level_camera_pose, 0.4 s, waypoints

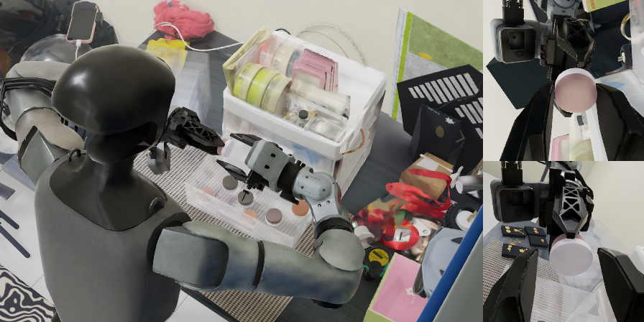R -19 859 664, -84 7 53, 47 -40 79, 43. L -35 861 672, 86 1 -52, 15 95 26, 28. Camera 1093, 0 80 60, 100 0 0
R495715416416507553547460579043 L491715418586501448515595526028

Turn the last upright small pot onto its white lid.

R507710411415509552546463581044 L491717418585518451499595533017
